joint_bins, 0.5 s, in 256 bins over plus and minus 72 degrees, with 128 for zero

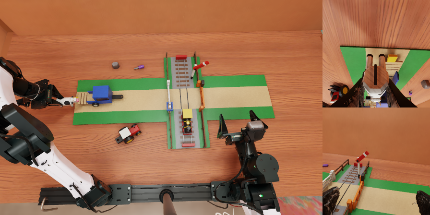R joints 7 2 0 -2 1 -2, 245 -226 183, 99 9 -5, 9 -99 5, 96. L joints 35 128 112 -84 19 -57, 353 433 98, 6 -36 -93, 100 8 3, 29. Camera 61 35 795, 34 -1 -94, -3 -100 0

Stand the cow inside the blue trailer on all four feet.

128 128 128 128 128 128 254 119 134 140 125 126 122 48
